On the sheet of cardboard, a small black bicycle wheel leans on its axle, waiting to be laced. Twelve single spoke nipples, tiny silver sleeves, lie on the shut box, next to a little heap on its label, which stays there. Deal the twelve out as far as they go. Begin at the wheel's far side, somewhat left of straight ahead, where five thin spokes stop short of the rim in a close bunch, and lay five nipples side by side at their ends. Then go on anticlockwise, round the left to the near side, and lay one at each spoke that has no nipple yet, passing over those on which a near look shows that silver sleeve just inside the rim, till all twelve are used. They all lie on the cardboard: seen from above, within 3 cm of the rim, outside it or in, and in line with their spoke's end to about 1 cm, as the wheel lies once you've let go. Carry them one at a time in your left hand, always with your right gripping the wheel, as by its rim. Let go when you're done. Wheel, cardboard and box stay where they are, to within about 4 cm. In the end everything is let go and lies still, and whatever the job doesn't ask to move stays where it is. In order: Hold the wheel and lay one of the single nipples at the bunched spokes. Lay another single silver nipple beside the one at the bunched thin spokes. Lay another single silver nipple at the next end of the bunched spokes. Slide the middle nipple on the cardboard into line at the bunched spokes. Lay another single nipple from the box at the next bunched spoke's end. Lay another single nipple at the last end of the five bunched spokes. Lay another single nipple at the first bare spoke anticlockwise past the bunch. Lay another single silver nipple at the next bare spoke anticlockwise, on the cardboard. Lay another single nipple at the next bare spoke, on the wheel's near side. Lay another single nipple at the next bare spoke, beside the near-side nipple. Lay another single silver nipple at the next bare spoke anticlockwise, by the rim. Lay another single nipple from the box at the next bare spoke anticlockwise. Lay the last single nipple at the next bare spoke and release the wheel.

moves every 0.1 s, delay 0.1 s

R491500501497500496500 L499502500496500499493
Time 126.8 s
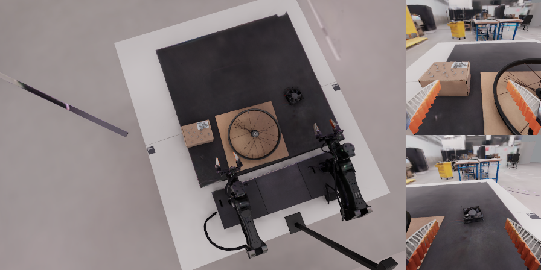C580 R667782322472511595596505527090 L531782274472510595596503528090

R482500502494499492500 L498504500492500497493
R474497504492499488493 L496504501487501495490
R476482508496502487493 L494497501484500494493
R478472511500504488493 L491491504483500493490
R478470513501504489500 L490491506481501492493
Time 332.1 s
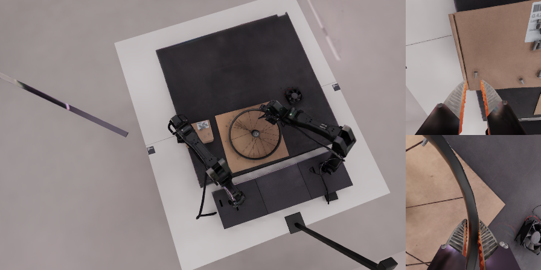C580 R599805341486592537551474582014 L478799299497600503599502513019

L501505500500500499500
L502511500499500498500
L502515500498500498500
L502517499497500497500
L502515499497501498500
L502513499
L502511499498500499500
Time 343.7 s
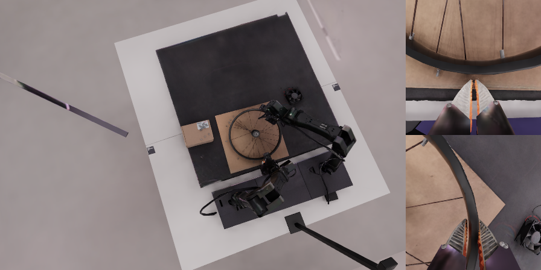C580 R599805341486592537551474582014 L594824268489590541595497532005

L492511497497499503500
L492511497497499503500
L492511497497499503500
L492510497497499503500
L493509497497499503500
L495506497
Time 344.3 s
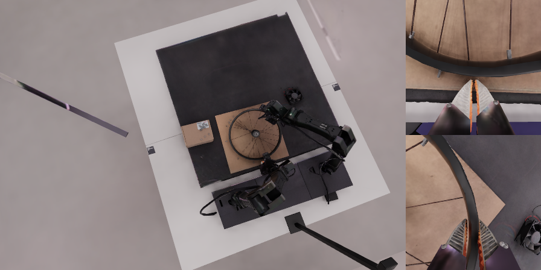C580 R599805341486592537551474582014 L593825268486591540594500533005

L497504497
L498503497
L498502497
L498502497
L498502497
L499502498
L499501498
L499501498
L499501498
L499501498
L499501498
L499501498
L499501498
L499501498
L499501498
L499501498499500500514
L499501498499500500508
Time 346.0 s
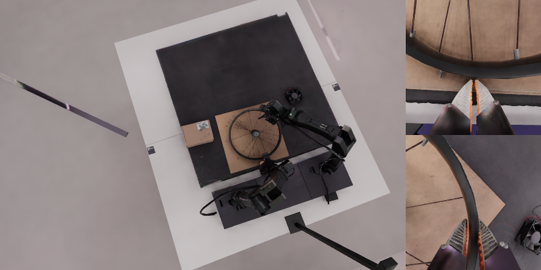C580 R599805341486592537551474582014 L592826267485591539594501534006

hold
L503501500
L503501500
L503501500
L503501500
L504494498502502496507
L506487495503503494507
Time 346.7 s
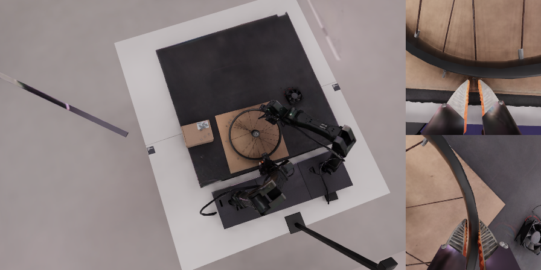C580 R599805341486592537551474582014 L591826267484591539594503534014

L508478490503503494505
L511470489503502496500
L499468488500503502500
L483470487496503508500
L477467497493504510500
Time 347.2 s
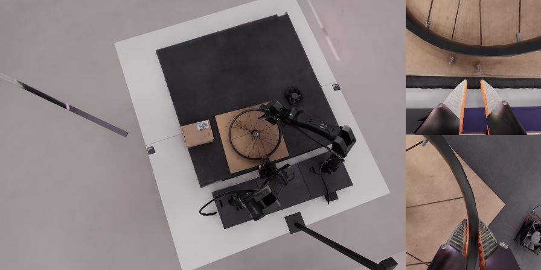C580 R599805341486592537551474582014 L590822262487592538595501531019

L478465505492506511500
L476464516490507511500
L472466520488508511500
L468468522486509510500
L466471523485510509500
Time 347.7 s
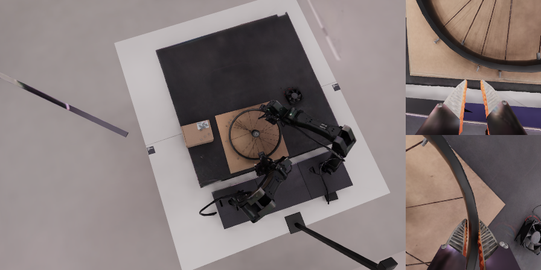C580 R599805341486592537551474582014 L580813265476594525594515531019

L475477517488510507500
L474480517488510506500
L473480519487510504500
L473479522489508503500
L472479524490509501500
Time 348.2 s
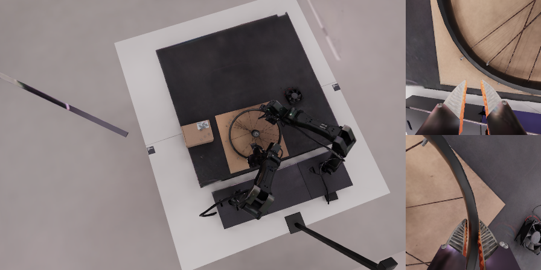C580 R599805341486592537551474582014 L567808272472595511593525526019

L470480523490510500500
L469481523490509499500
L468481524492509497500
L468481524492510496500
L467481524493510495500
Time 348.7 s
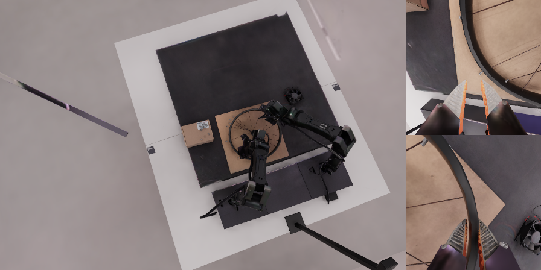C580 R599805341486592537551474582014 L554804281474597500594525522019

L466481525495510495500
L466482524497511494500
L465482524498511494500
L464483525499511493500
L464484525501511493500
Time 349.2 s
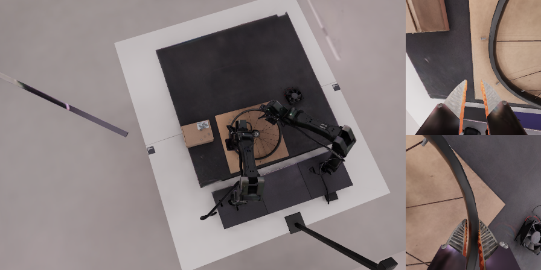C580 R599805341486592537551474582014 L539801290482598496596519519019

L464484524502510493500
L464485523503510494500
L463486524504510494500
L466487522505510495500
L467489520505509495500
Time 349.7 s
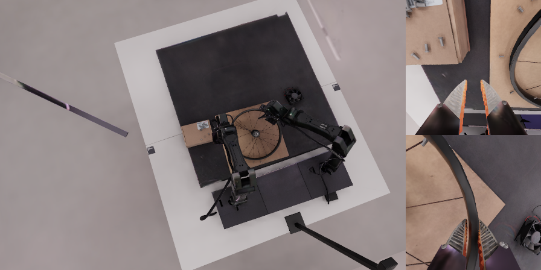C580 R599805341486592537551474582014 L522799298490599499598510516019

L471490518505508495500
L474491517505507496500
L482491514504507497500
L485492512503506498500
L486492511503505498500
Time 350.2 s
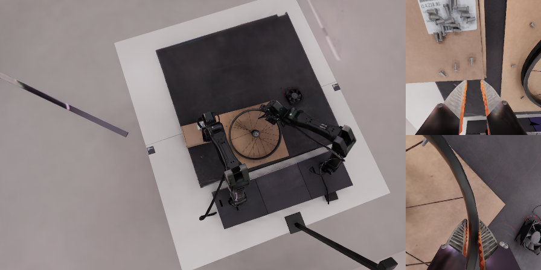C580 R599805341486592537551474582014 L512799302495600503599504514019

L486493509503504498500
L486493508503504498500
L489492508502504499500
L490491509502503500500
L490492507502502500500
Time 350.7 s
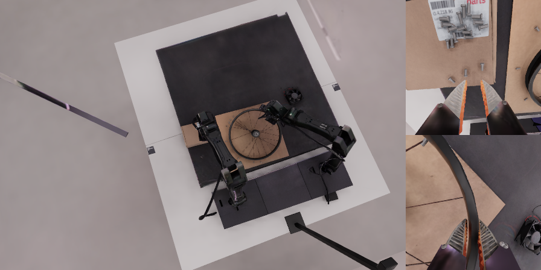C580 R599805341486592537551474582014 L507800303498600504599501514019

L489492506
L489492505502501501500
L492492506502502501500
L495491507502503501500
L496491507502503501500
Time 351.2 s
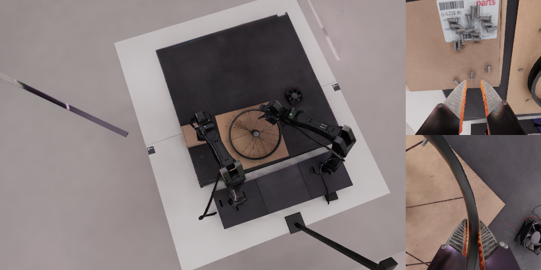C580 R599805341486592537551474582014 L505801303499600503599501515019

L496490507502503501500
L496490506502503501500
L497492505502503501500
L498496502
hold
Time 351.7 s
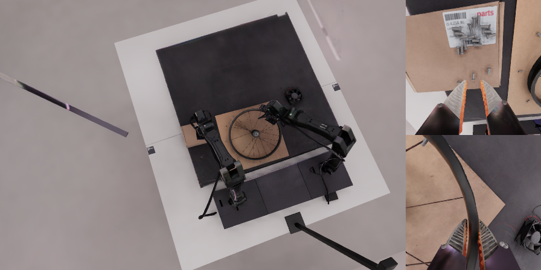C580 R599805341486592537551474582014 L504799305498600505599502513019

hold
hold
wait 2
L500506500499500499500
L500511499498500499500
L500514499496500498500
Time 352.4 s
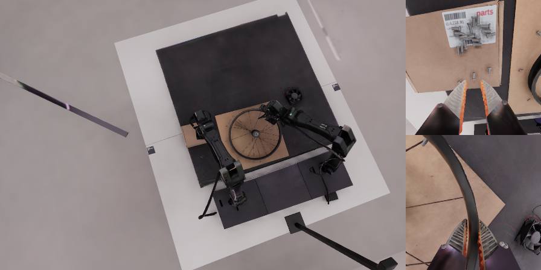C580 R599805341486592537551474582014 L504799305498600505599501512019

L500515499496500498500
L500512499497500499500
L500509498
L500507498498500499500
L500507498
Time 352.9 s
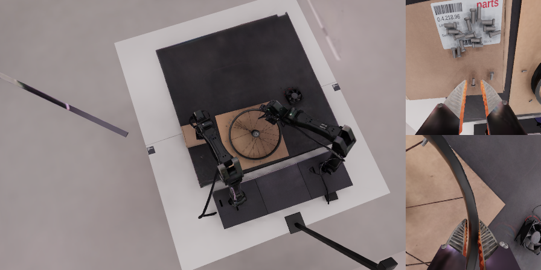C580 R599805341486592537551474582014 L504804304500600500599499512019

L501509498498500499495
L501508498498500499495
L501506498499500500495
L501506498
L501506498
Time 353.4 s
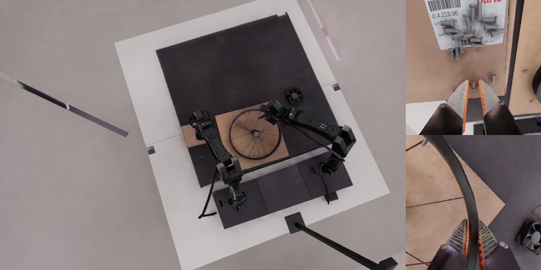C580 R599805341486592537551474582014 L504806304502600499599499512014

L500506498
L500506498
L500506498
L500506498
L500505498
L500505498
L500505498
L501505499
L501505499
L501505499
L501505499
L501505499
L501505499499500500495
L501505499499500500495
L500505499499500500495
L500505498
L500505498
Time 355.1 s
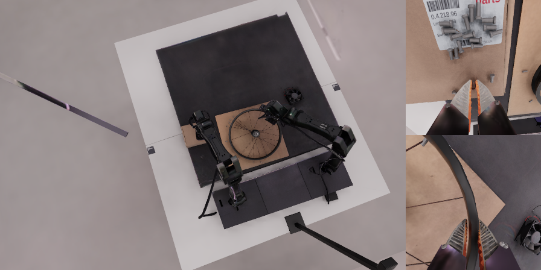C580 R599805341486592537551474582014 L504806304502600499599498512006

L500505498
L500505498
L500505498
L499491500502500502500
L499477501506500504500
L506466496507500505495
L514455492508500506495
L524453486506499507500
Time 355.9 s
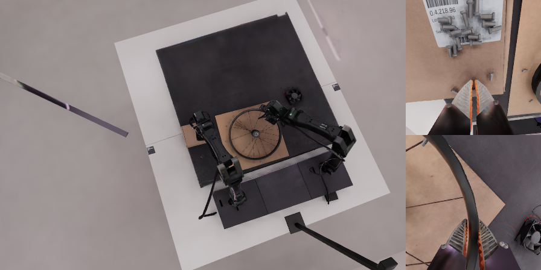C580 R599805341486592537551474582014 L505805303502600500599498512004

L531456482505498507506
L527467484503498506500
L528478481500496505500
L529484478498495505500
L530485477498495504500
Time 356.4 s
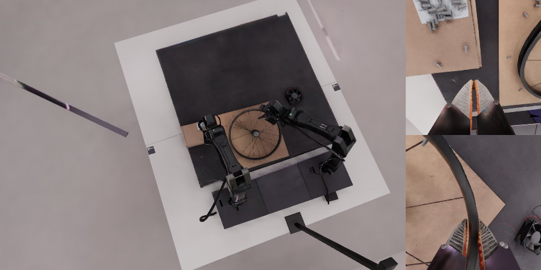C580 R599805341486592537551474582014 L515797297497600502599502510004

L533485478499495505500
L532486476499493505500
L534490474498493505500
L534492475498492505500
L534493475498492505500
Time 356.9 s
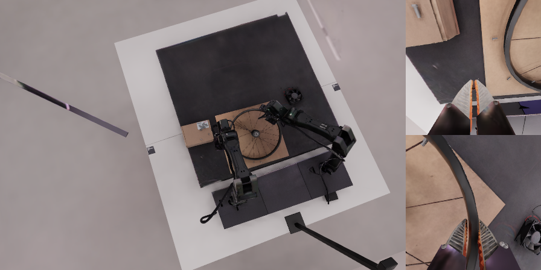C580 R599805341486592537551474582014 L530799288496600495599505511004

L534494475498491505500
L523491481500492505500
L523492482501491505500
L525494481501491505500
L533497478500491506500
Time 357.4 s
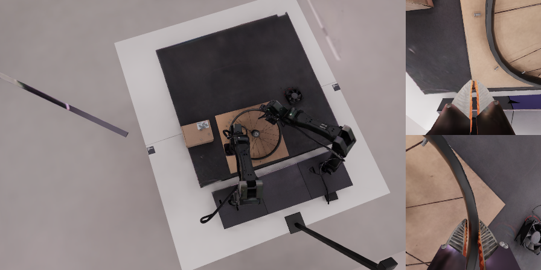C580 R599805341486592537551474582014 L543803279494599489598508515004

L525494485502492505500
L524494488503490505500
L526495489505490505500
L534498486505490505500
L525495491506492504500
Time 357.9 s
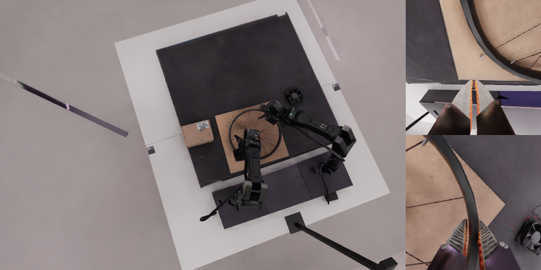C580 R599805341486592537551474582014 L556806272491598484597512519004

L526495496508490504500
L530496498510489503500
L537498496510490503500
L541498498513489503500
L541498503515488502500
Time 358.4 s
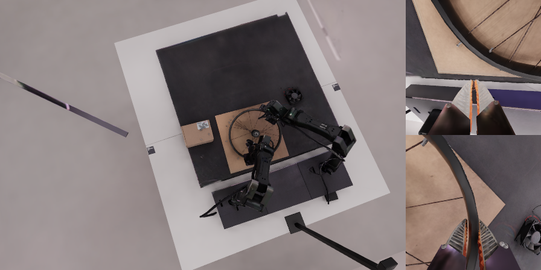C580 R599805341486592537551474582014 L569810267487598487596515523005

L540498506515487502500
L540499510517487502500
L541499513518486502500
L541498516519487501500
L543495521522486499500
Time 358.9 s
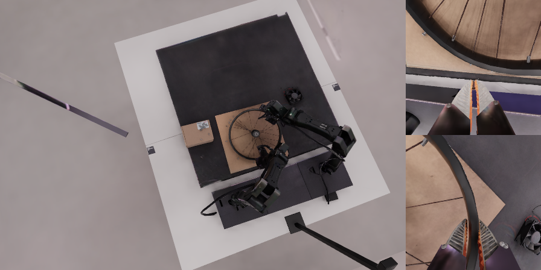C580 R599805341486592537551474582014 L585813266486599499594514532005

L546492526525486497500
L546490527525486496500
L546490529526485496500
L543489530525484496500
L538488529523486496500
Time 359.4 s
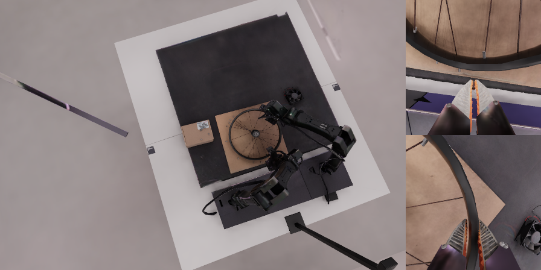C580 R599805341486592537551474582014 L600817270484597517590507543005

L533488527522487496500
L528488525520488496500
L526488522519489496500
L522487520516490496500
L519487517514492497500
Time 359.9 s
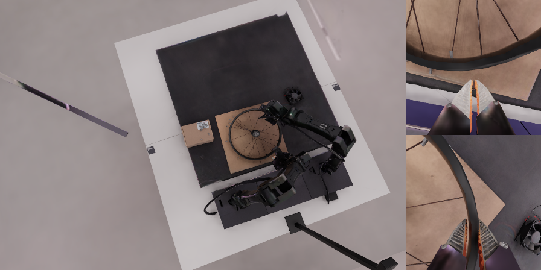C580 R599805341486592537551474582014 L609819275483593532585498553005

L517488515513493498500
L517490513512494499500
L516490512511495499500
L514490510509497499500
L513489509507498500500
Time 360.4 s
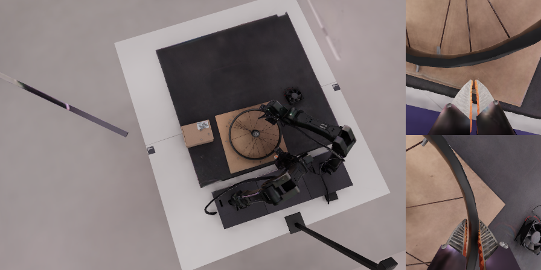C580 R599805341486592537551474582014 L612821276480591536582496557005

L512488508506499500500
L511487508506499499500
L508485507506499499500
L508485507506498499500
L508485507506499499500
L508485507506499499500
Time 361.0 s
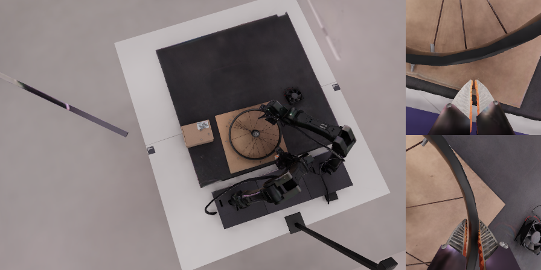C580 R599805341486592537551474582014 L614822277479591537582495557005

L506487506505499500500
L502490504504499500500
L499494502
L497497500
L498497499
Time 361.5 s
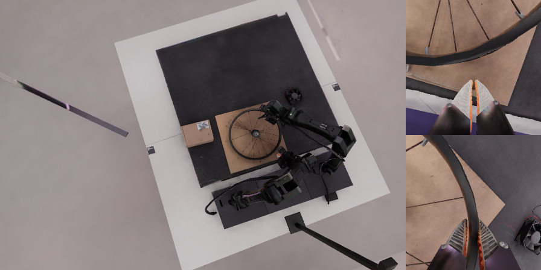C580 R599805341486592537551474582014 L616819279480589542582492557005

L499498499
L500498499
L501498499
L501498499
L500498500
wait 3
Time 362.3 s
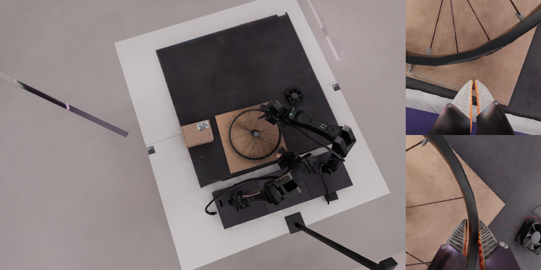C580 R599805341486592537551474582014 L615819278479588542582492557005

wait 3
L496507500498499502500
L493512500497498504500
L493512500497498504500
L491516500496498505500
L489519501496498505500
L488521501496497506500
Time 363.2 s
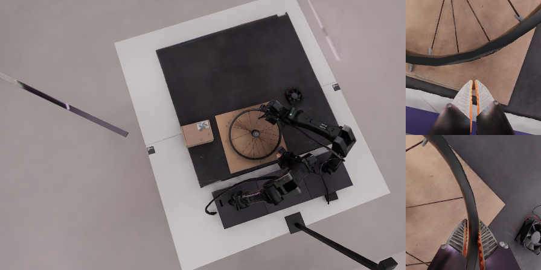C580 R599805341486592537551474582014 L615819278479588542582492557005

L488521501496497506500
L489522500495497506500
L489522499495498506500
L490520499496498505500
L491519498496498505500
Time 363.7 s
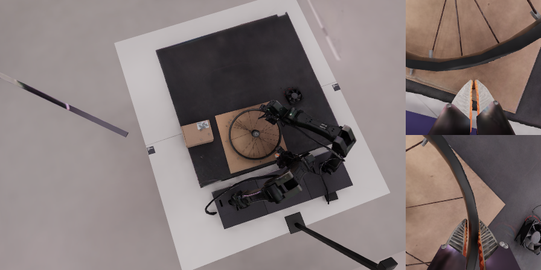C580 R599805341486592537551474582014 L613822279476588540581496559005

L491519498496498505500
L491519498496498505500
L491517498496498505500
L492515499497498504500
L492514499497498504500
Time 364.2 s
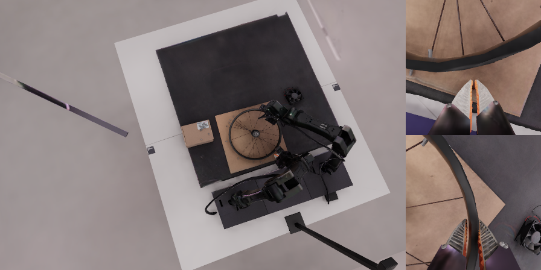C580 R599805341486592537551474582014 L613823278474588539581498559005

L492514499497498504500
L492514499497498504500
L494512499497499503500
L496507499
L499502499
hold
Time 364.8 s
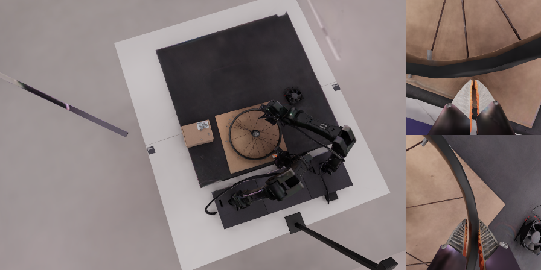C580 R599805341486592537551474582014 L611826278471588537580501560005

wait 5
L500501499499500500514
L500501499499500500508
hold
L504501502
L503501502
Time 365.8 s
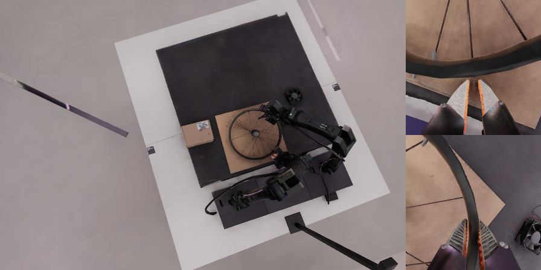C580 R599805341486592537551474582014 L610826278470588536580503560013

L503501502
L503501502
L505495499502501497507
L508488497503502495507
L512479493503502494505
L516471490504503493500
L509460486502504494500
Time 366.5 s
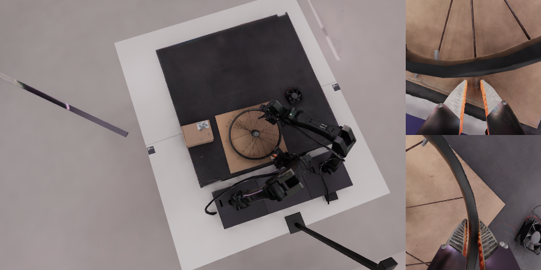C580 R599805341486592537551474582014 L610826277470589535580503560019

L501452481500505495500
L487450484497506497500
L476453488494507500500
L464463494491508502500
L456469501489509504500
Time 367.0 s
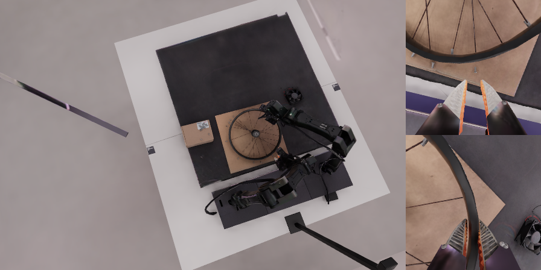C580 R599805341486592537551474582014 L610812275480591535582497556019

L462478500491508504500
L465481501491510503500
L465483503491511503500
L463482505491510502500
L460481509492510502500
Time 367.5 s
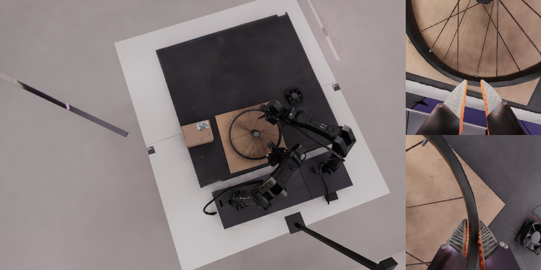C580 R599805341486592537551474582014 L596807279479594525584505554019

L461482508492512502500
L460483509492512501500
L472484504495511501500
L473483505496512500500
L472482507496513500500
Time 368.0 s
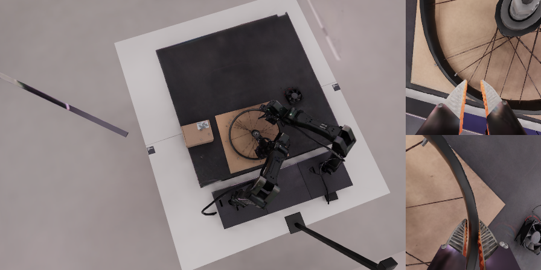C580 R599805341486592537551474582014 L580805285479596516586511549019

L464481511495513499500
L471481509497511499500
L474479511498513498500
L474478513498515497500
L468477517498515497500
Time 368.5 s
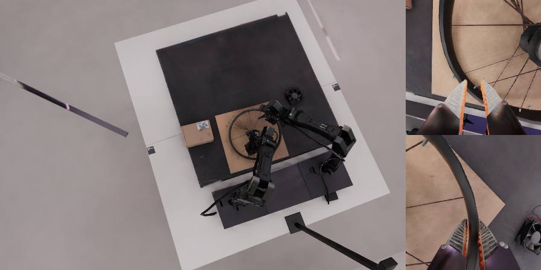C580 R599805341486592537551474582014 L566804289480598509590514542019

L474479514499513498500
L476482512499514498500
L474485512497515497500
L466485515497514497500
L473487513498512498500
